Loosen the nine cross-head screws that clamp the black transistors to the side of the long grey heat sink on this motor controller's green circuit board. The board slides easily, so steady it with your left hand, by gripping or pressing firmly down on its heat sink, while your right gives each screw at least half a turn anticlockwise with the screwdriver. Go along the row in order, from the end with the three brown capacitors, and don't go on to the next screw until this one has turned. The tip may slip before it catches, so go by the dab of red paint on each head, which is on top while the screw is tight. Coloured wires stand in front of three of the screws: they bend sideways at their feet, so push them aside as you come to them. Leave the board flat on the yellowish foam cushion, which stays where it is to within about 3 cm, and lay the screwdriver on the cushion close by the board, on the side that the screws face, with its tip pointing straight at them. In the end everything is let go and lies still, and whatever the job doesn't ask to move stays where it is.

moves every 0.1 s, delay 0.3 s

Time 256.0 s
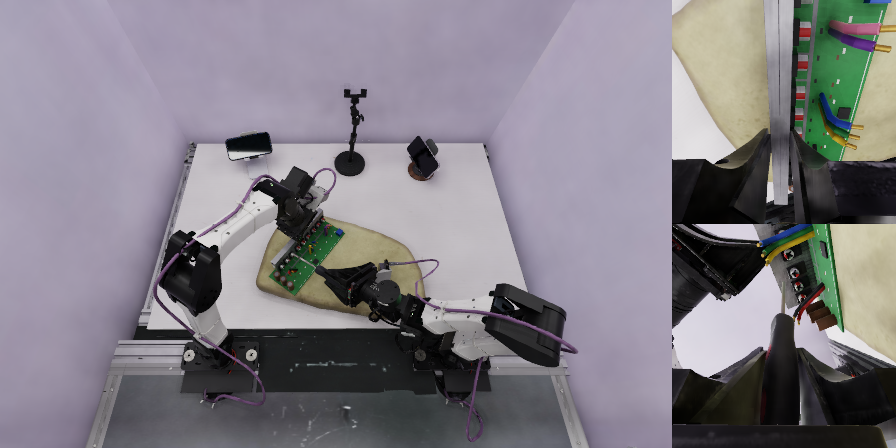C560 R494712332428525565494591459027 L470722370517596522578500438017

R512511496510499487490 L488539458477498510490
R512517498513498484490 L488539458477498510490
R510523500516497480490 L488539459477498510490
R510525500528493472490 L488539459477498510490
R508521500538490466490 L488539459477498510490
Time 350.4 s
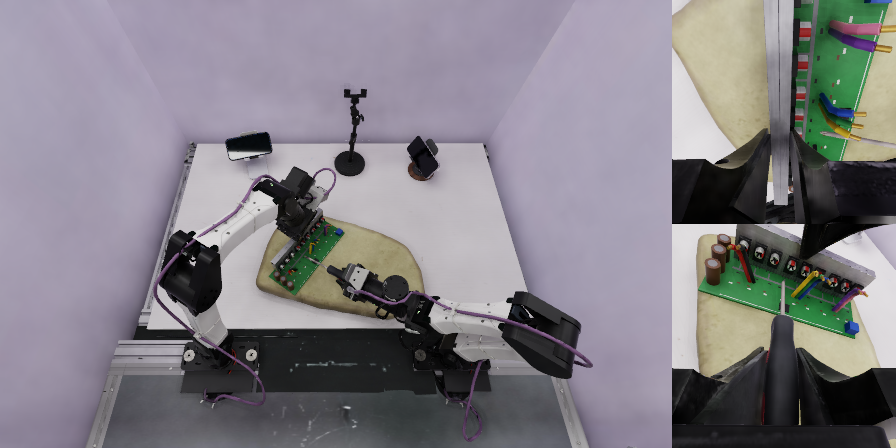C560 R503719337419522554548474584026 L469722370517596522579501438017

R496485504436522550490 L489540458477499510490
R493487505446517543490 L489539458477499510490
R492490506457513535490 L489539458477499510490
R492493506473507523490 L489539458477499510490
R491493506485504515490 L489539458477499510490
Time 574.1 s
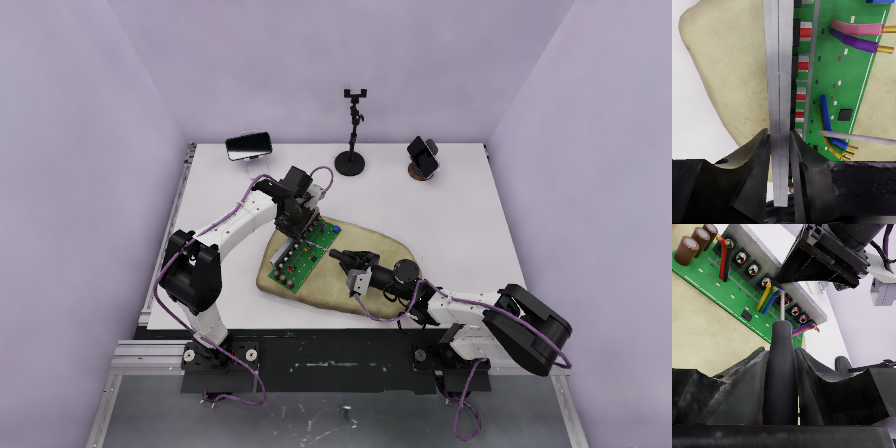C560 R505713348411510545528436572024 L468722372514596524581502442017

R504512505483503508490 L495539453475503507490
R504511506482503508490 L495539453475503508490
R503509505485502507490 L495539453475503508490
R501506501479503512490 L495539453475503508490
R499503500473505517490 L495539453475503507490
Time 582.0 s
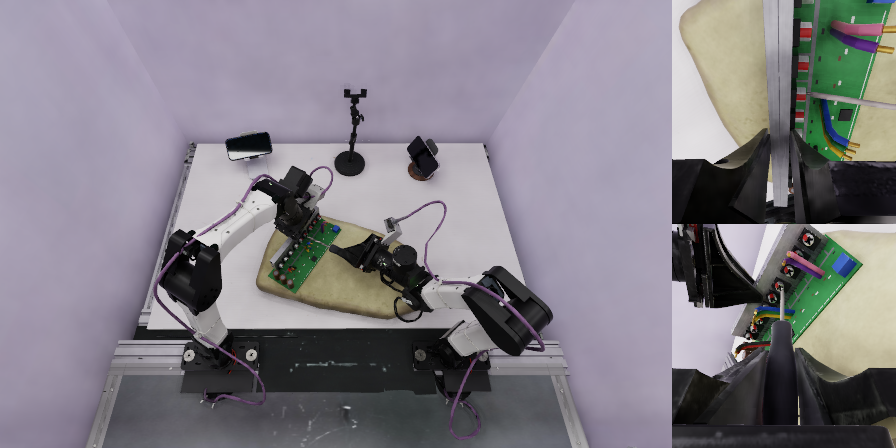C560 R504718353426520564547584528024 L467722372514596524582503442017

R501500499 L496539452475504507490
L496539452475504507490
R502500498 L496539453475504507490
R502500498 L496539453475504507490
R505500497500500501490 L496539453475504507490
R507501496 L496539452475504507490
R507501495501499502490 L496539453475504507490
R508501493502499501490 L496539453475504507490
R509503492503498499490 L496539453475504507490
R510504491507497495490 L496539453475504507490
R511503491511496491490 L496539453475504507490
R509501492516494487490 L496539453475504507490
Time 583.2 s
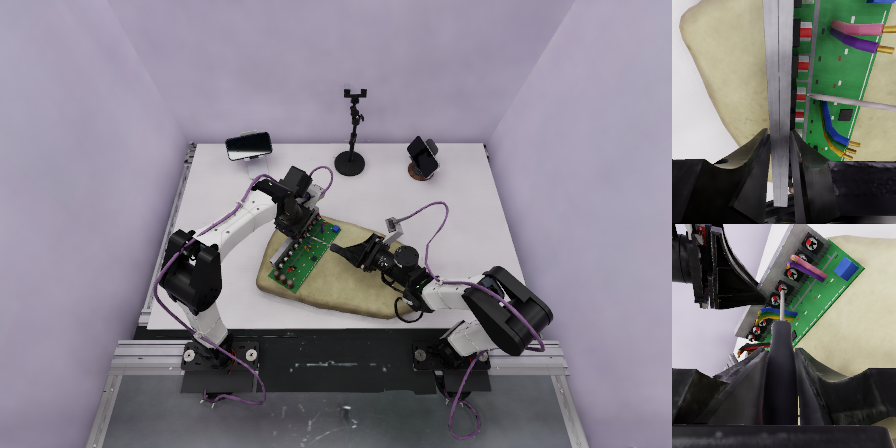C560 R505717353426517565545584529024 L467722372514596524582503442017

R508501493519493485490 L496539453475504507490
R506507493525491479490 L496539452475504507490
R505512493530490474490 L496539453475504507490
R503514493535488471490 L496539453475504507490
R503512493538487470490 L496539453475504507490
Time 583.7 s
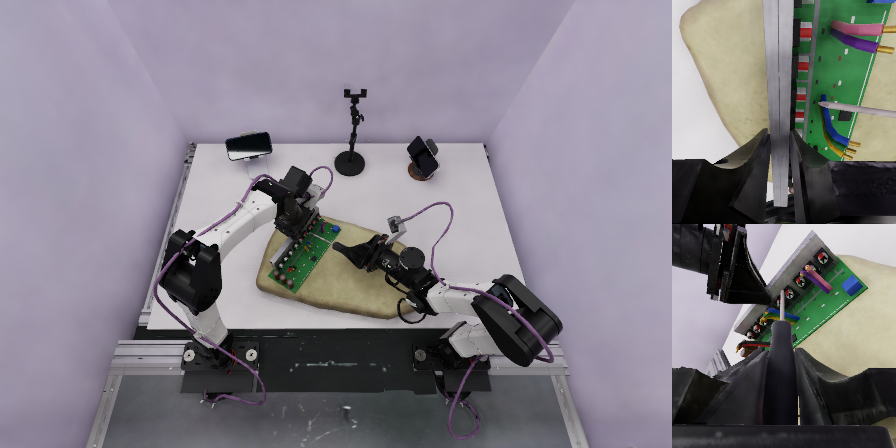C560 R507713352424511564551571548024 L467722372514596524582503442017

R501509491536488473490 L496539452475504507490
R499507489532489476490 L496540452475504507490
R499506490510495491490 L496539453475504507490
R499506490489501505490 L496539453475504507490
R502509493472506516490 L496539453475504507490
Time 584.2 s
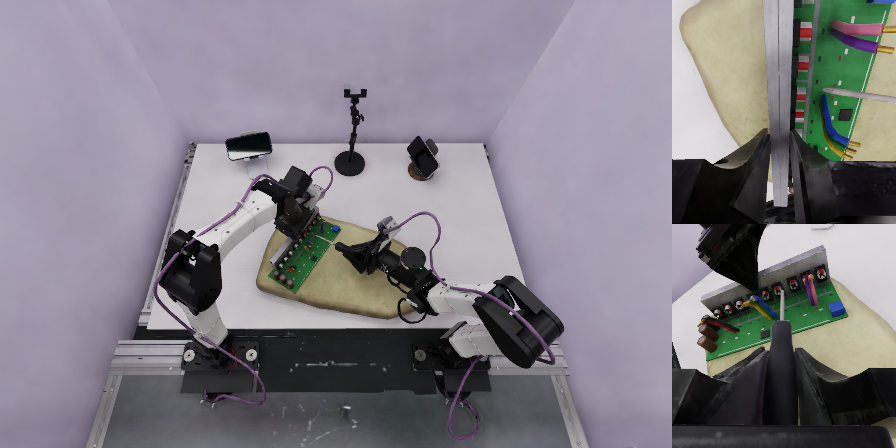C560 R508715354421510560560529574024 L467722372514596524582503442017

R503511494461509522490 L496539453475504507490
R504512495456511525490 L496539453475504507490
R505513496453513526490 L496539453475504507490
R504515499457512523490 L496539453475504507490
R504516502462511520490 L496539453475504507490
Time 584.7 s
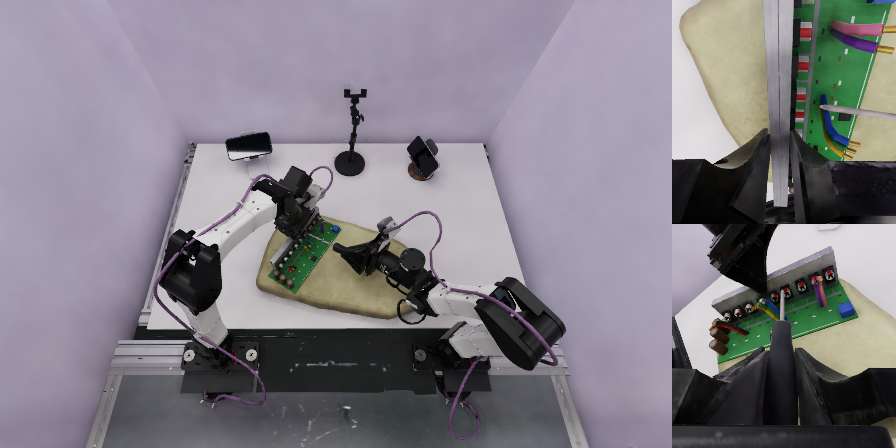C560 R506714351421510561556552565024 L467722372514596524582503442017

R503515504473508513490 L496539453475504507490
R503516506481505507490 L496539452475504507490
R501514505489503502490 L496539452475504507490
R500511505493502500490 L496539453475504507490
R498508504495501500490 L496539453475504507490
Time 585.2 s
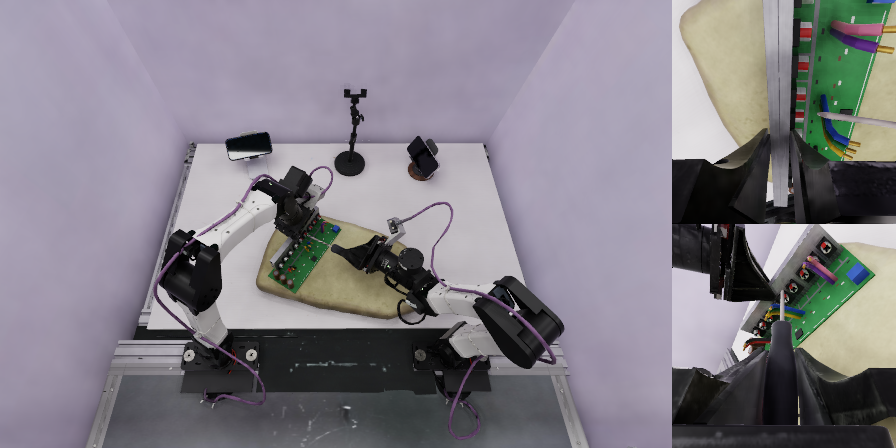C560 R506715351425515564545583534024 L467722372514596524582503442017

R497508504496501499490 L496539453475504507490
R497509504497501499490 L496539453475504507490
R497509504497501499490 L496539453475504507490
R497508504 L496539453475504507490
R497506505 L496539452475504507490
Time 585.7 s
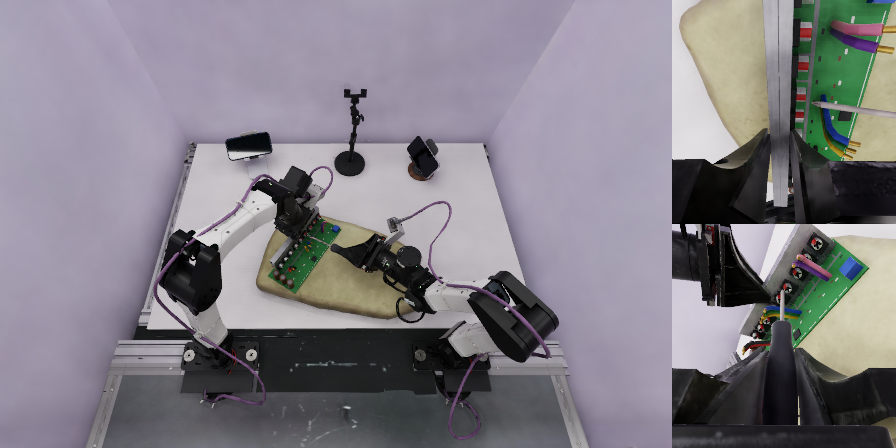C560 R505716352425517564545584530024 L467722372514596524582503442017

R496504504 L496539453475504507490
R495504504 L496539453475504507490
R495504503 L496539453475504507490
R495504503 L496539452475504507490
R495503504 L496539453475504507490
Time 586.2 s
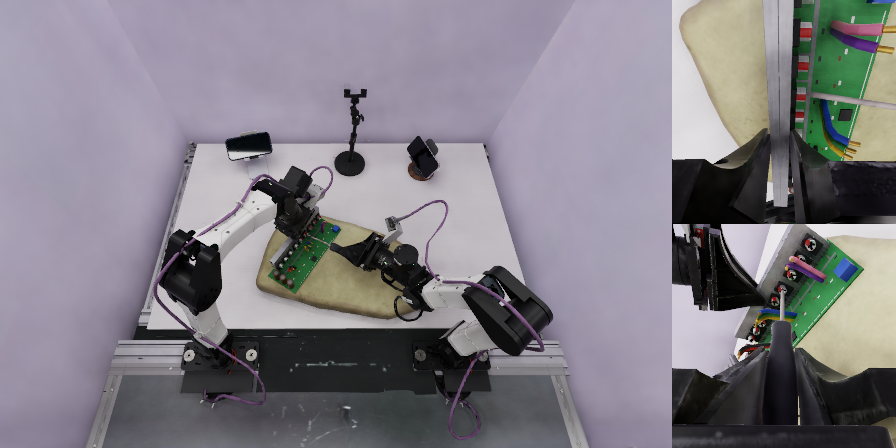C560 R504717354426518565545585528024 L467722372514596524582503442017

R494503504 L496539453475504507490
R493503505 L496539453475504507490
R500500500 L496539452475504507490
L496539452475504507490
L496539453475504507490
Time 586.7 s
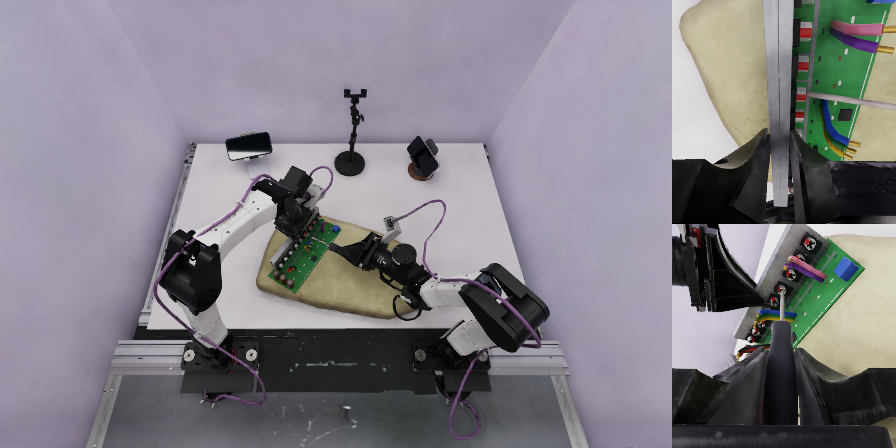C560 R504718354426518564545585528024 L467722372514596524582503442017

L496539453475504507490
R498502499494502504490 L496539453475504507490
R495503499488503508490 L496539453475504507490
R495503499483505511490 L496539453475504507490
R495502498480506513490 L496539453475504507490
R496502498478506514490 L496539453475504507490
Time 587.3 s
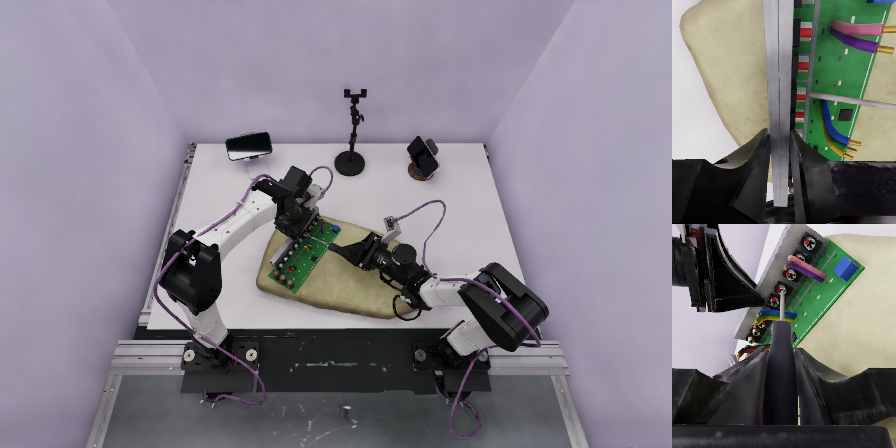C560 R504718354426519565544586525024 L467722372514596524582503443017

R498501497477506514490 L496539452475504507490
R499501496486504509490 L496539452475504507490
R499501497495501503490 L496539452475504507490
R498501498511496493490 L496539453475504507490
R497501499523492485490 L496539453475504507490
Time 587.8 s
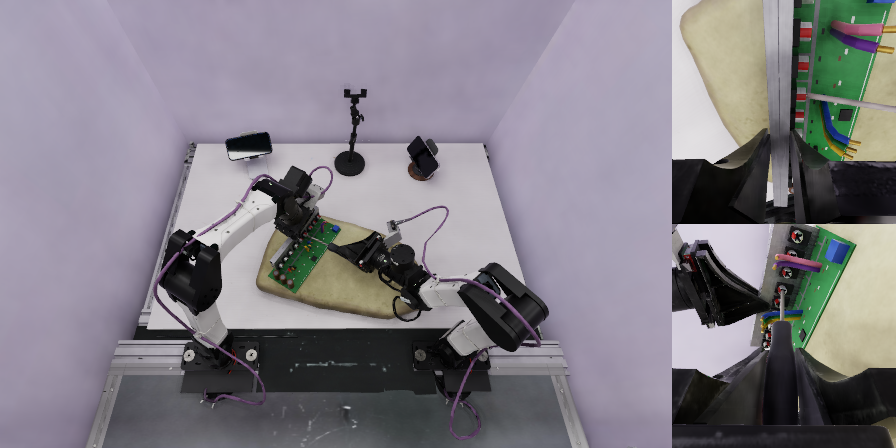C560 R503718353428523566531595501024 L467722372514596524582503443017

R497501499533489479490 L496538453475504507490
R496501499539487476490 L496539453475504507490
R496501500541487474490 L496539453475504507490
R496502499543486473490 L496539452475504507490
R497502499543486473490 L496539453475504507490
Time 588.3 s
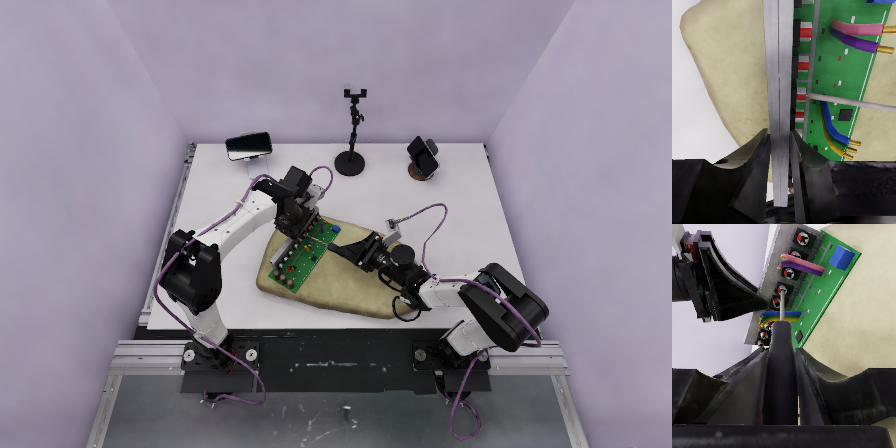C560 R503718354427519565543587523024 L467722372514596524582503443017

R497502499543486473490 L496539453475504507490
R497503499543486473490 L496539453475504507490
R496503500544486473490 L496539452475504507490
R496504501544486472490 L496539452475504507490
R496504500544486472490 L496539453475504507490
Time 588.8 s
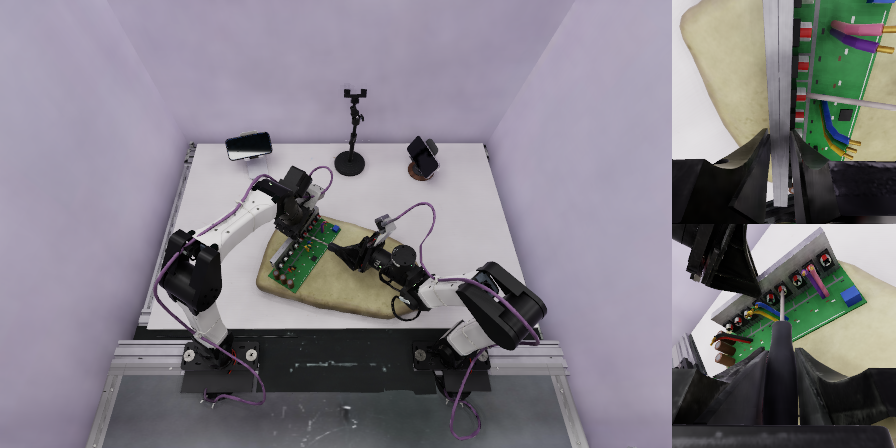C560 R503718355421512561557551564024 L467722372514596524582503443017

R497504500545487472490 L496539453475504507490
R498504499545487472490 L496538453475504507490
R500504499545487472490 L496539453475504507490
R501504498545487472490 L496539452475504507490
R502503498545487472490 L496539452475504507490
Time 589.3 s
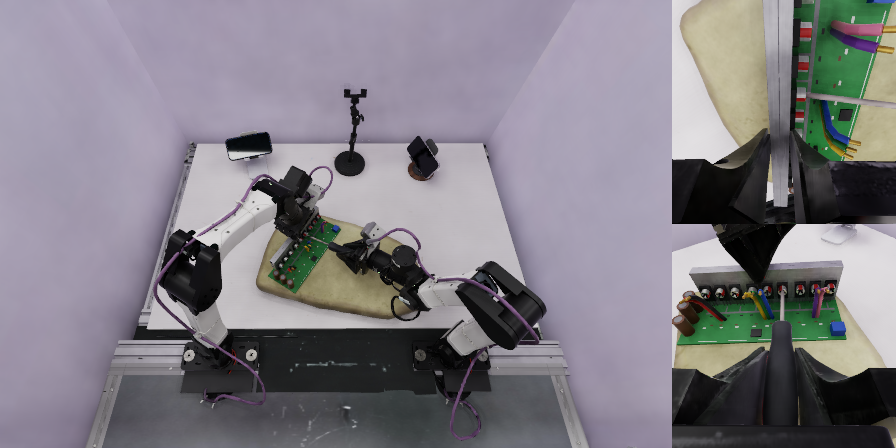C560 R504717355415510552552497585024 L467722372514596524582503443017

R503503498544488472490 L496539452475504507490
R503503498544488472490 L496539453475504507490
R502503499544488472490 L496539453475504507490
R501504501544487472490 L496538453475504507490
R499504502544487472490 L496539453475504507490
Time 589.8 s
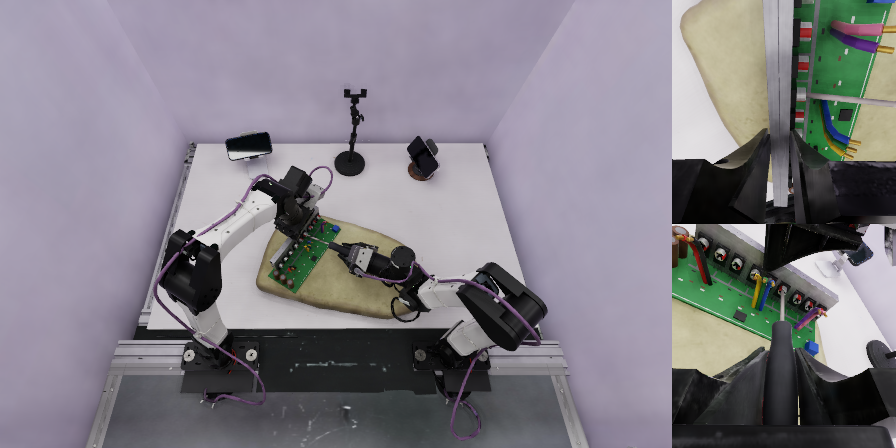C560 R504717356411513544530443577024 L467722372514596524582503443017

R498504502544488472490 L496539453475504507490
R497503503544488472490 L496539452475504507490
R497503504544488472490 L496539452475504507490
R497502504544488472490 L496539453475504507490
R497502504538489475490 L496539453475504507490
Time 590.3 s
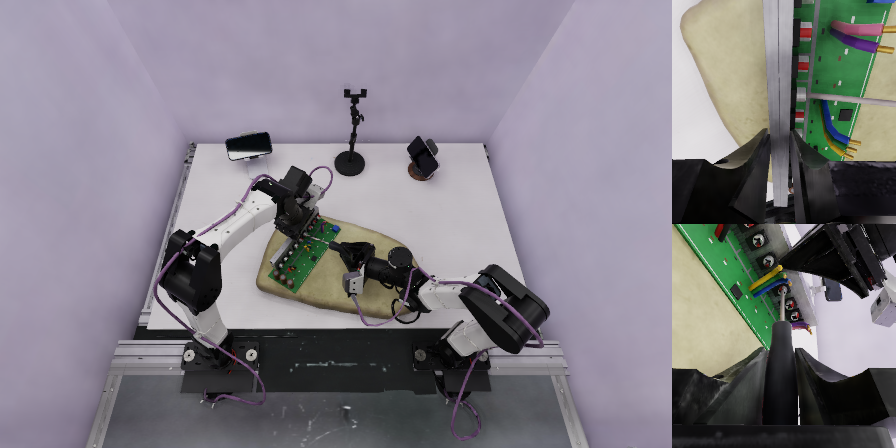C560 R503716356410520538497409541024 L467722372514596524582503443017

R497502504532491479490 L496539453475504507490
R497502503527493482490 L496539453475504507490
R498502503525494483490 L496539453475504507490
R498501503518496487490 L496539453475504507490
R498501503512497491490 L496539452475504507490
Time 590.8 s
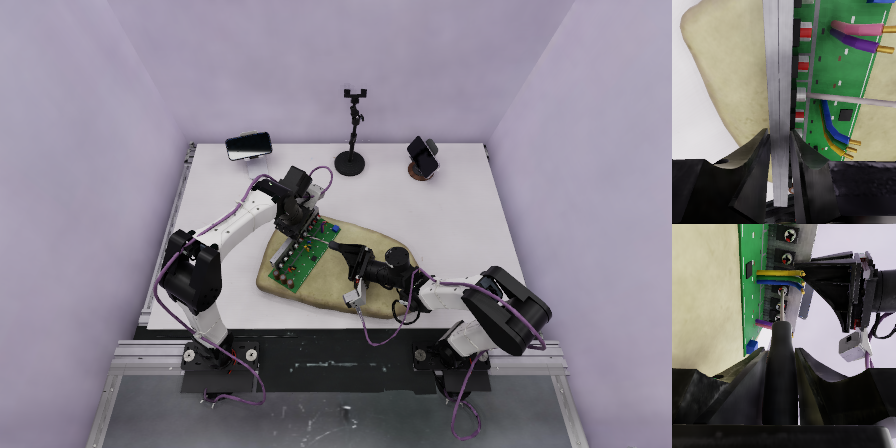C560 R503716355411528536470405499024 L467722372514596524582503443017

R498501503506499495490 L496539452475504507490
R498501503504499497490 L496539452475504507490
R500500500500500500490 L496539453475504507490
L497539453475504507490
L497538453475504507490
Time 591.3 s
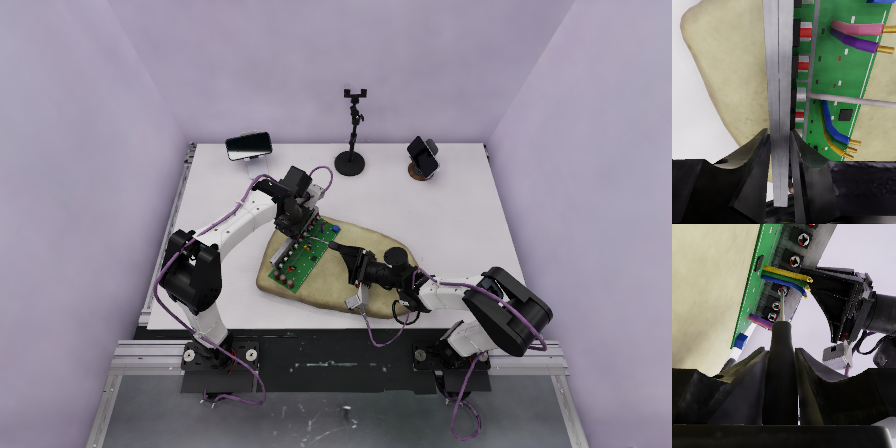C560 R503716355412531537461409484024 L467722372514596524582503443017

L496539452475504507490
L496539452475504507490
L496540452475504507490
L497538453475504507490
L497539453475504507490
L496539453475504507490
L496539452475504507490
L496539452475504507490
L496539452475504507490
R502499499495501502490 L496539453475504507490
R504497497490502505490 L496539453475504507490
R504497497490502505490 L496538453475504507490
R500500500500500500490 L496539452475504507490
R500500500500500500490 L496539453475504507490
L495539453475504507490
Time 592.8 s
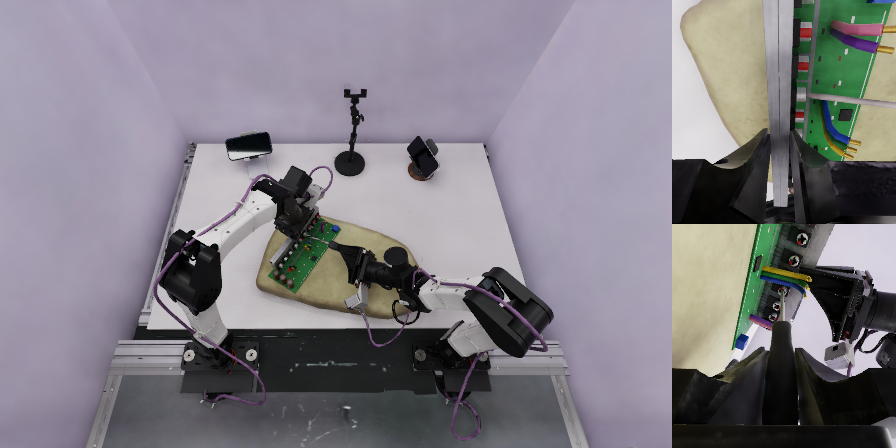C560 R503716355412531537464407490024 L467722372514596524582503443017

L496539453475504507490
R503499499496501503490 L496539453475504507490
R505498498491502506490 L496539453475504507490
R505498498491502506490 L496539453475504507490
R507497496493501505490 L495539453475504507490
R509497494495500503490 L495539453475504507490
R510497493497500502490 L495539453475504507490
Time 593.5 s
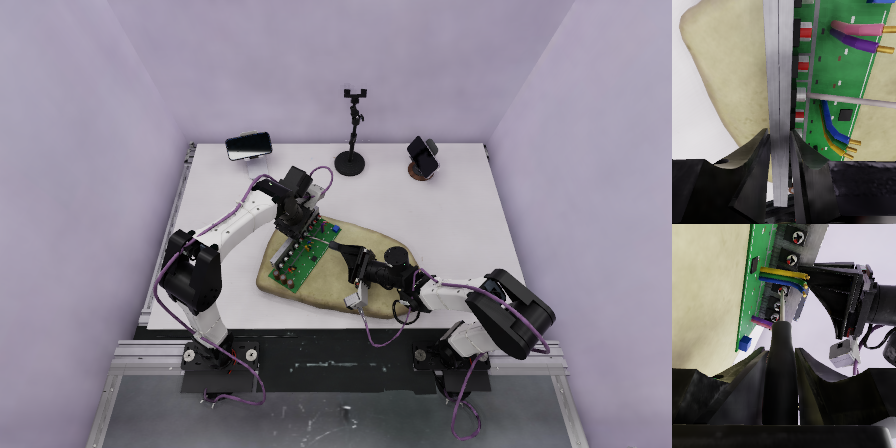C560 R503715355412530537467406497024 L468722372514596524582503442017

R511500493497500502490 L496539453475504507490
R512504493497501502490 L496539453475504507490
R512509493495501502490 L496539453475504507490
R509517492488502504490 L496539453475504507490
R506518494482503508490 L496539453475504507490
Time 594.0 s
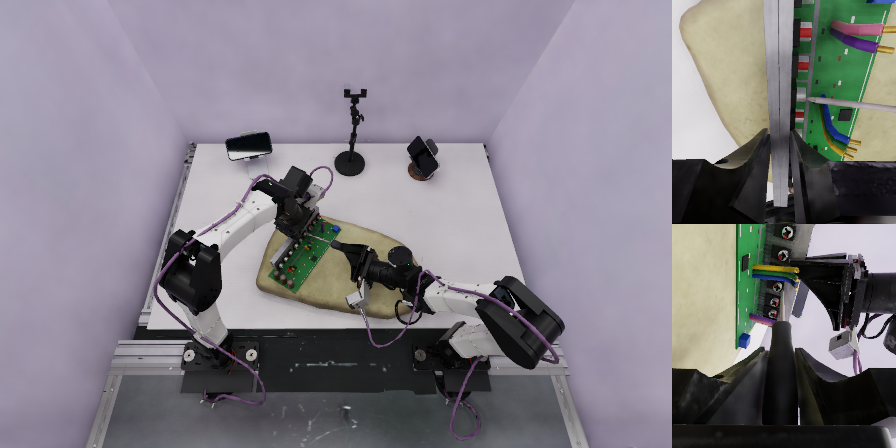C560 R505712355411527538471404499024 L468722372514596524582503442017

R504514495474505513490 L495539453475504507490
R504514495468507517490 L495539453475504507490
R504515494463507519490 L495539453475504507490
R504515493461508521490 L496539453475504507490
R504516494460508521490 L496539453475504507490
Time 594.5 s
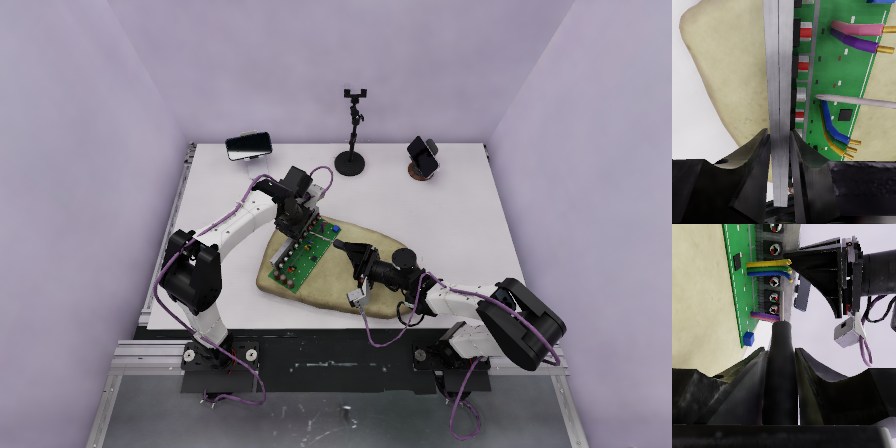C560 R507712355411522539483403517024 L468722372514596524582503442017

R504515494460508521490 L496539453475504507490
R504515495460508521490 L495539453475504507490
R505515496459509521490 L495539453475504507490
R506516496459509521490 L496539453475504507490
R506515496459510521490 L496539453475504507490
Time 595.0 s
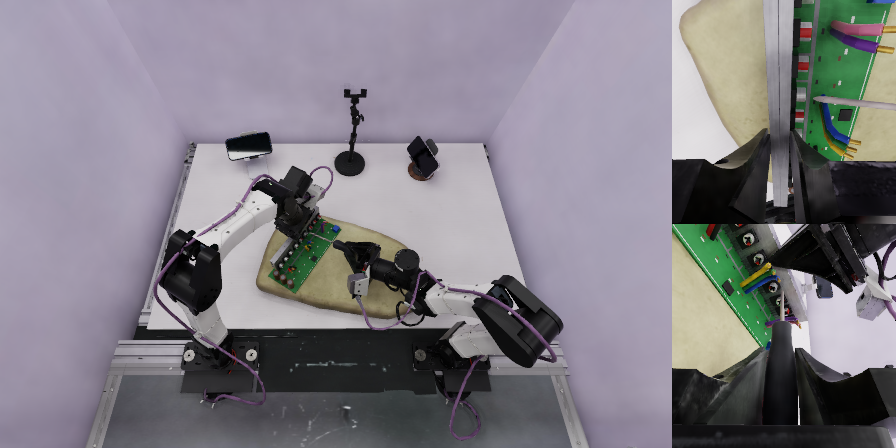C560 R506713354410514541512417554024 L468722372514596524582503442017

R505515495462509519490 L496539453475504507490
R503515493465509517490 L495539453475504507490
R504516494465509518490 L496539453475504507490
R505517495463510519490 L496539453475504507490
R505517496461510520490 L496539453475504507490
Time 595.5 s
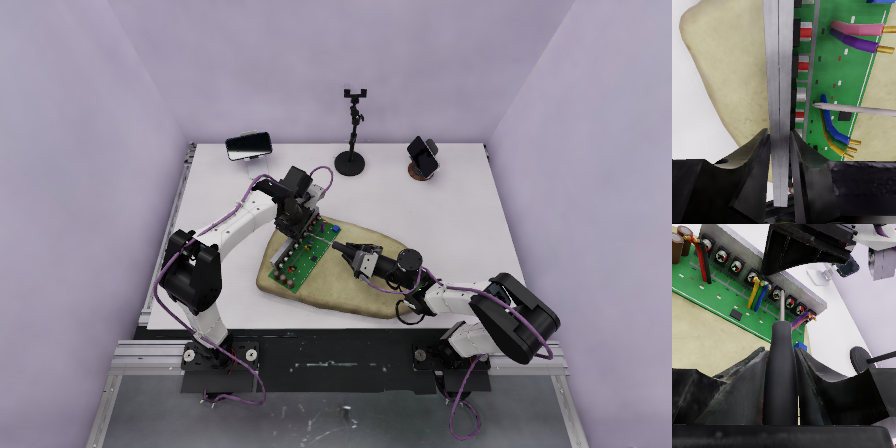C560 R506713354411508546537451579024 L468722372514596524582503442017

R505515497460510521490 L495539453475504507490
R506514497459510521490 L495539453475504507490
R506515497459510521490 L496539453475504507490
R506516498459511521490 L496539453475504507490
R507516499459511521490 L496539453475504507490
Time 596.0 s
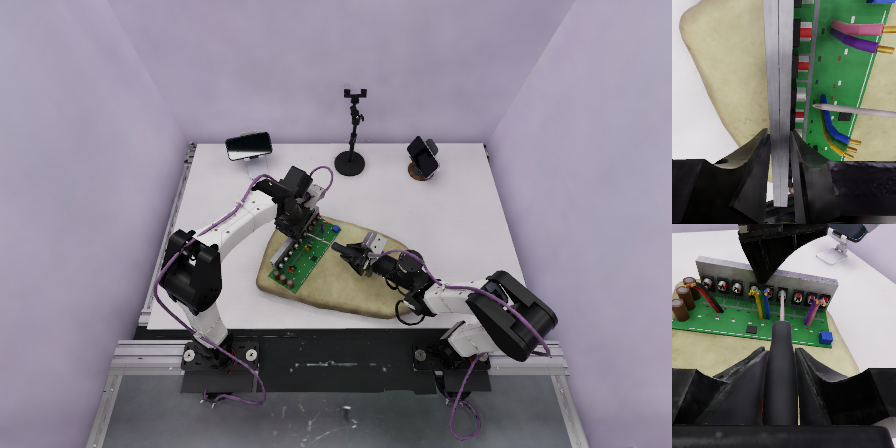C560 R506714353415506553553497585024 L468722372514596524582503442017

R507517499459511521490 L495539453475504507490
R507518499458511521490 L495539453475504507490
R507519499458511521490 L495539453475504507490
R507520499457511521490 L496539453475504507490
R506522501462510517490 L496539453475504507490
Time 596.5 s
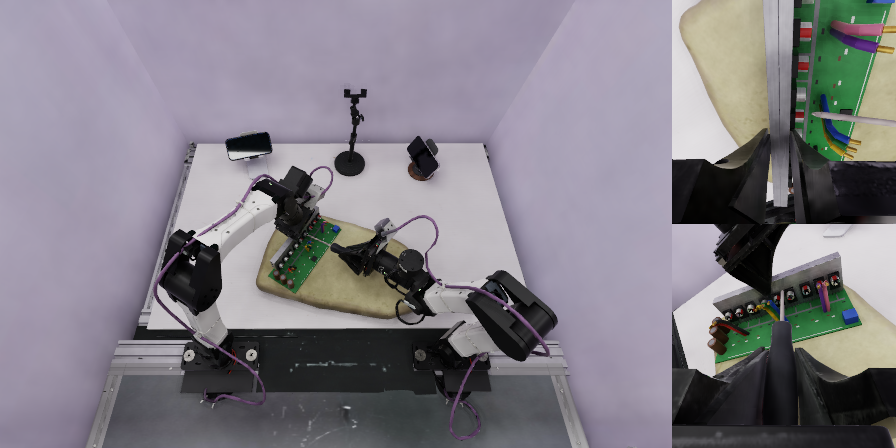C560 R505714352420506559555547569024 L468722372514596524582503442017

R505523504466509514490 L496539453475504507490
R504523504473507509490 L495539453475504507490
R502520506481505505490 L495539453475504507490
R500515506488503502490 L496539453475504507490
R498513507493502500490 L496539453475504507490
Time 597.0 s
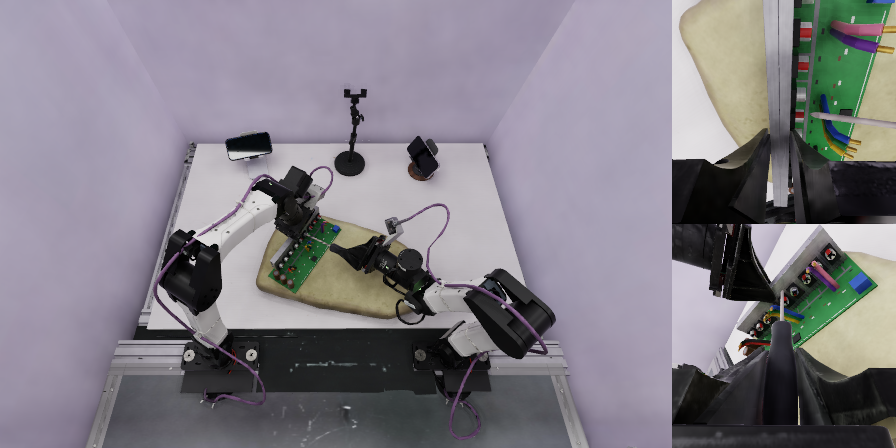C560 R505716352424512564545580539024 L468722372514596524582503442017

R497511507496502499490 L496539453475504507490
R497511506497501498490 L495539453475504507490
R496511506498501498490 L496539453475504507490
R497512507498502497490 L496539453475504507490
R497513506498502497490 L496539453475504507490
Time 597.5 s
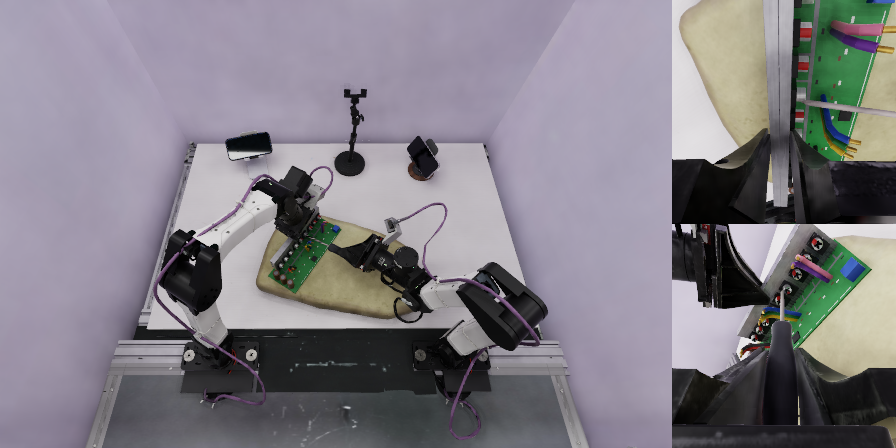C560 R503717353425515564543585531024 L468722372514596524582503442017

R500500500500500500490 L496539453475504507490
L496539453475504507490
R501500499 L496539452475504507490
L496539452475504507490
R502498498499500498490 L496539452475504507490
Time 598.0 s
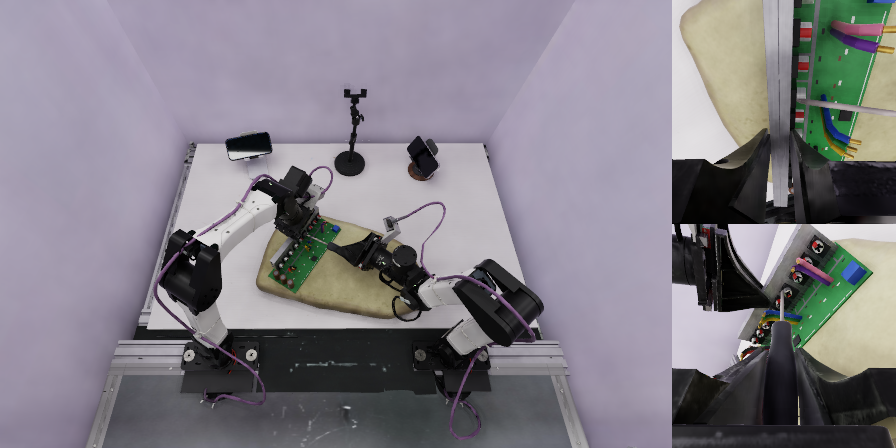C560 R503717354425514564543585531024 L467722372514596524582503443017

R504496497499501497490 L496538453475504507490
R504496496498501497490 L496538453475504507490
R506498495499500496490 L496539453475504507490
R506504495500499495490 L496539452475504507490
R507508494500499494490 L496539452475504507490
R508508493505498491490 L496539452475504507490
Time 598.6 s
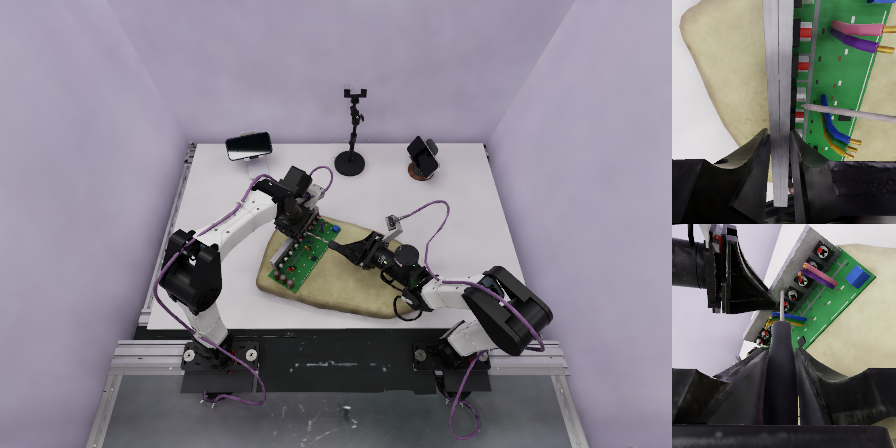C560 R504713354425513565543585531024 L467722372514596524582503443017

R510508492508497489490 L496539453475504507490
R510509492508497488490 L496539453475504507490
R510516493510496487490 L496538453475504507490
R509524494510495485490 L496539453475504507490
R509528494511495484490 L496539453475504507490
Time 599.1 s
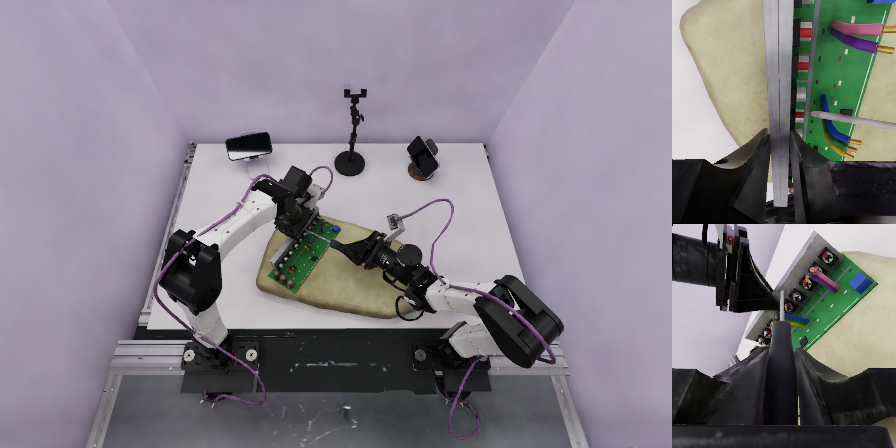C560 R505710353425512565546581538024 L467722372514596524582503443017

R507524495520492480490 L496539452475504507490
R504520494528489476490 L496539452475504507490
R503516494535487473490 L496539452475504507490
R503514494539486471490 L496539453475504507490
R501513491536487473490 L496539453475504507490
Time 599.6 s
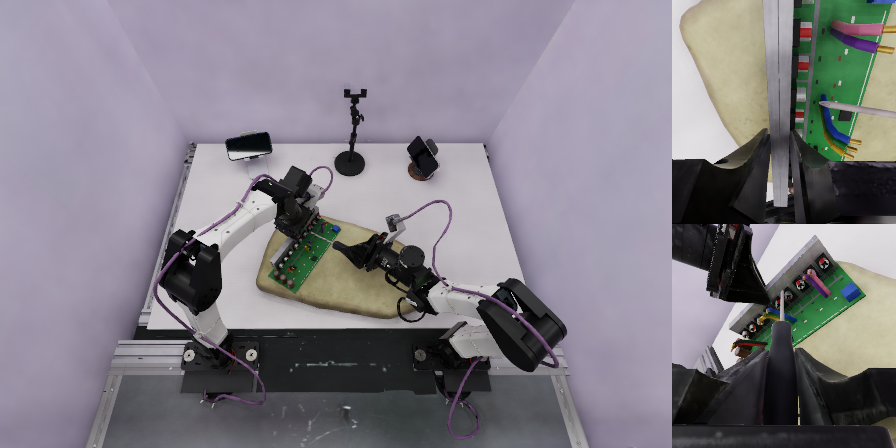C560 R507713353424512564555564554024 L467722372514596524582503443017

R499514489532488475490 L496539453475504507490
R500515490512494488490 L496539453475504507490
R501515490494499499490 L496539453475504507490
R502515491480503509490 L496539453475504507490
R503515492472506514490 L496539452475504507490
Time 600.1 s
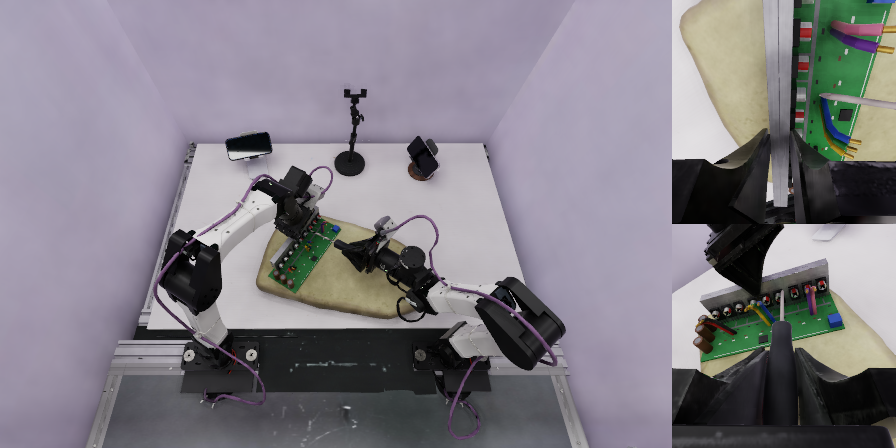C560 R507713354420508559560523577024 L467722372514596524582503443017

R504516493467507517490 L496539452475504507490
R504516494464509518490 L496539453475504507490
R505518495463509518490 L496539453475504507490
R506519495462510518490 L496538453475504507490
R505519498464509517490 L496539452475504507490
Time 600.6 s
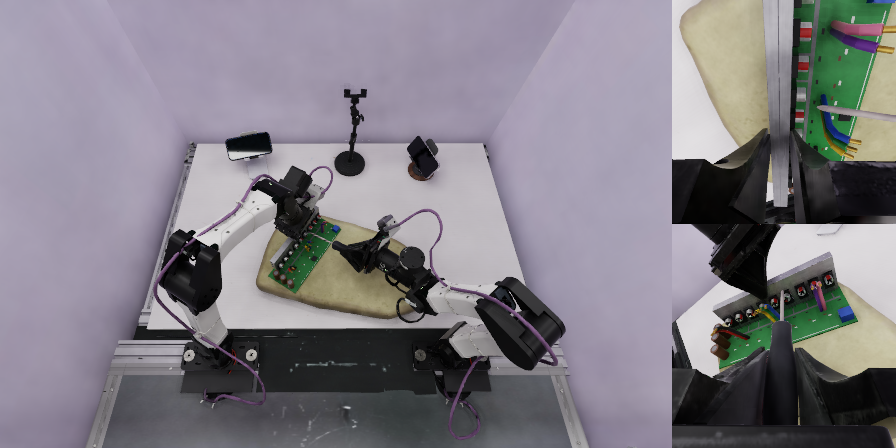C560 R506712353422509561557551565024 L467722372514596524582503443017

R504519501467509515490 L496539452475504507490
R503519502476506510490 L496539452475504507490
R502519504483504504490 L496538453475504507490
R501517504489503501490 L496539453475504507490
R500513504494502499490 L496539453475504507490
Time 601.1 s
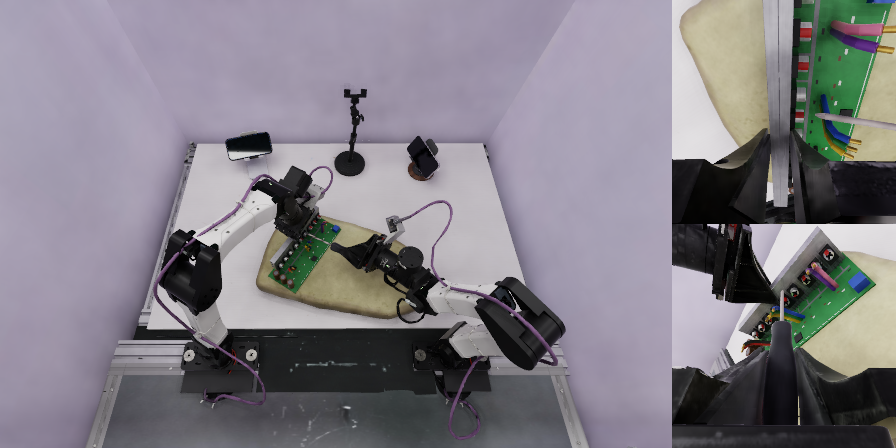C560 R505713351425514564546581536024 L467722372514596524582503443017

R499510505496502499490 L496539452475504507490
R498510505497501498490 L496539453475504507490
R498509504 L496539453475504507490
R498508504 L496539453475504507490
R498508504 L496539452475504507490
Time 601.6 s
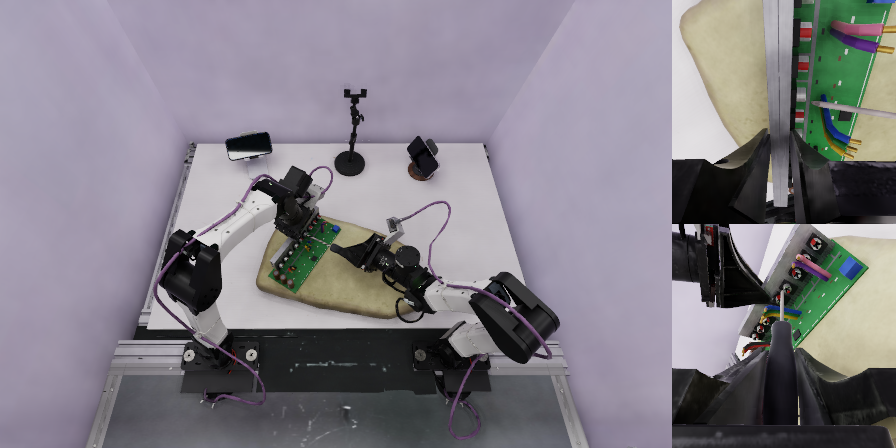C560 R505716352426518565546584529024 L467722372514596524582503443017

R497508504 L496539452475504507490
R496507504 L496539453475504507490
R500500500500500500490 L496538453475504507490
L496538453475504507490
R501500500 L496539452475504507490
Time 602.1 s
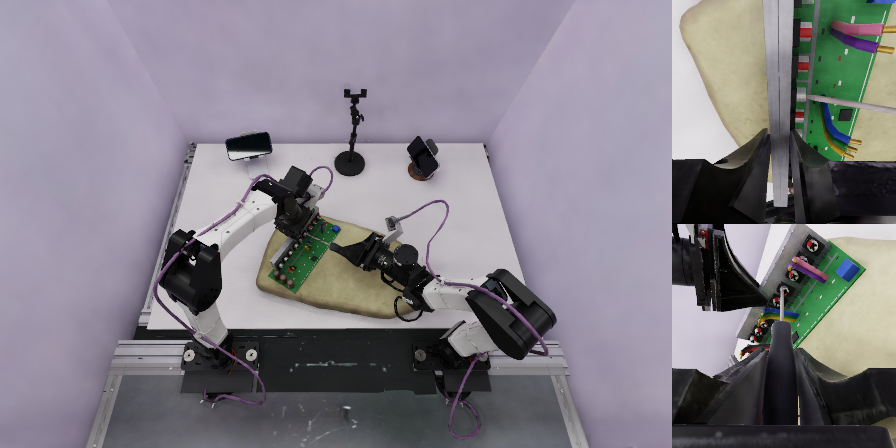C560 R504716353426518565546584528024 L467722372514596524582503443017

R502500499 L496539452475504507490
L496539452475504507490
R504500498 L496538453475504507490
R507500497500499500490 L496538453475504507490
R507501497 L496539453475504507490
R507503495501498499490 L496539452475504507490
R508506493501497497490 L496539452475504507490
R509508492506496493490 L496539453475504507490
R510509490510495489490 L496539453475504507490
R509516490515493485490 L496539453475504507490
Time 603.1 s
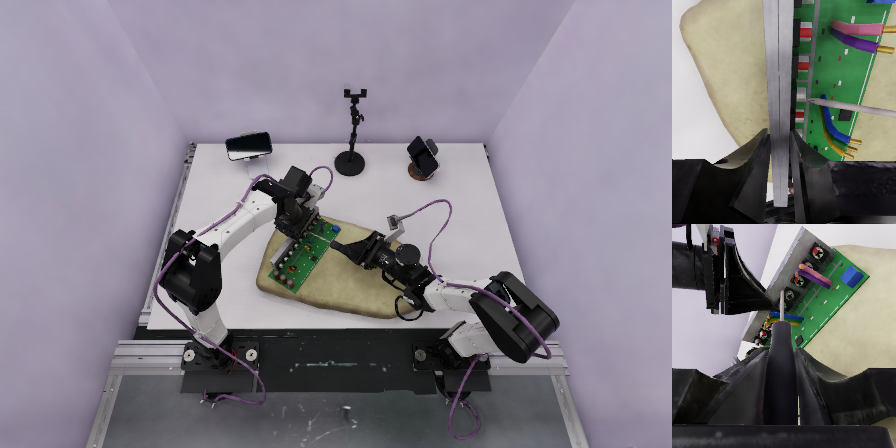C560 R505714354427515566544585530024 L467722372514596524582503443017

R508521491517492482490 L496539452475504507490
R506521492525490477490 L496539452475504507490
R504518493532488474490 L496539453475504507490
R503515493538487471490 L496538453475504507490
R503515492540486470490 L496538453475504507490
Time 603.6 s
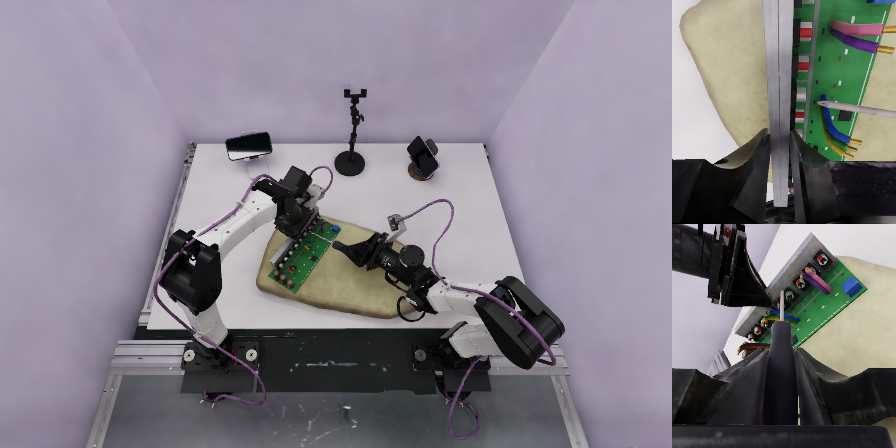C560 R507713353425513565552572546024 L467722372514596524582503443017

R501515490536487472490 L496539452475504507490
R499514488532488475490 L496540452475504507490
R499514488512493488490 L496539452475504507490
R500513489495498500490 L496538453475504507490
R502513492481503509490 L496539453475504507490
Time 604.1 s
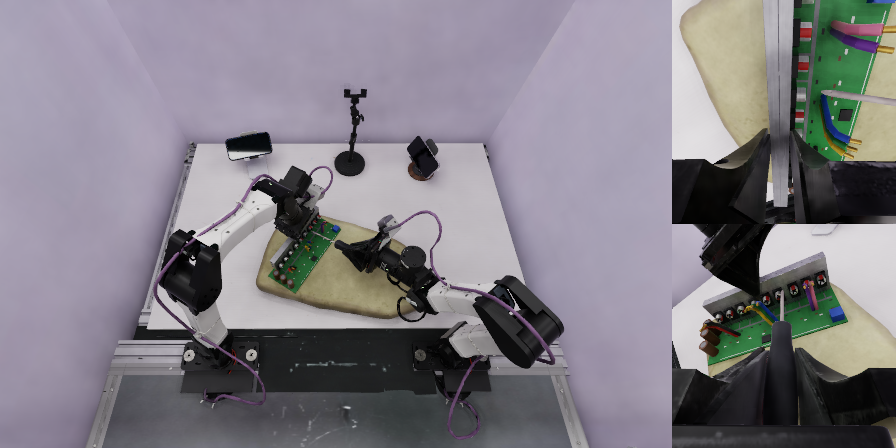C560 R508714354421509560560529574024 L467722372514596524582503443017

R503514493472506514490 L496539453475504507490
R504514494468508517490 L496539452475504507490
R505515495465509518490 L496539453475504507490
R505517495463509519490 L496539453475504507490
R506518496462510518490 L496539453475504507490
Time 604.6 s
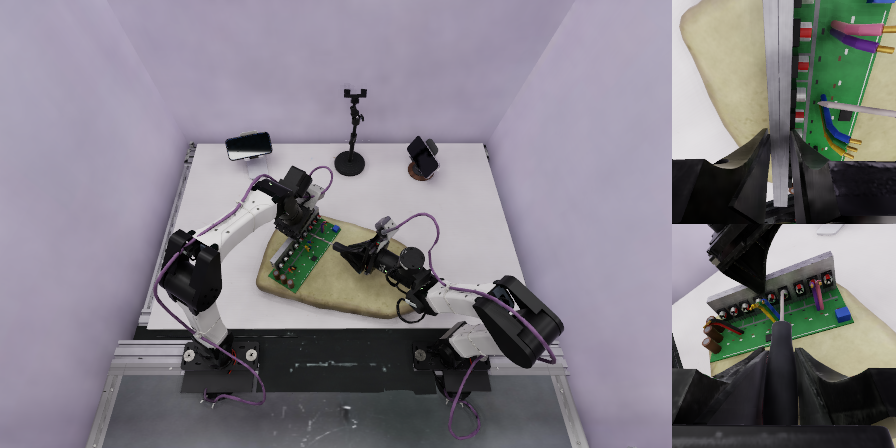C560 R506713353421509560558543569024 L467722372514596524582503443017

R505519498464509517490 L496539452475504507490
R504520500466509515490 L496539452475504507490
R503519502475506510490 L496539453475504507490
R503519504483504504490 L496538453475504507490
R502518505490503500490 L496539453475504507490
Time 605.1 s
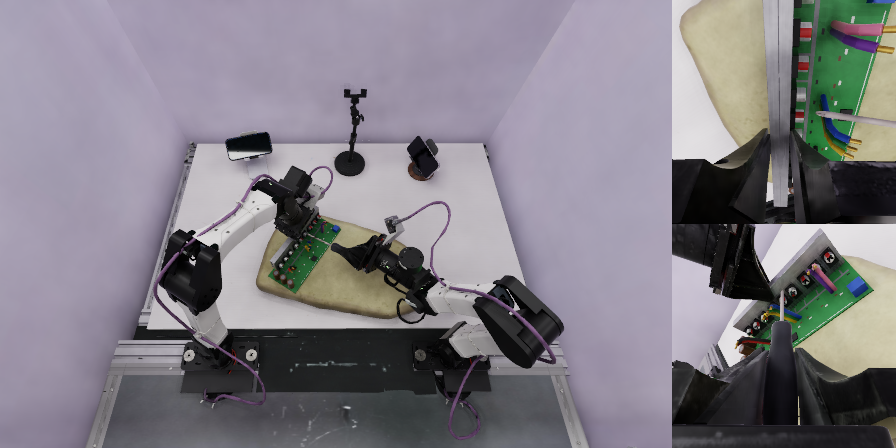C560 R505713351424512564548577542024 L467722372514596524582503443017

R500514504494502499490 L496539452475504507490
R499511505496501499490 L496539452475504507490
R498509504497501499490 L496539453475504507490
R497507504 L496539453475504507490
R497506504 L496539453475504507490
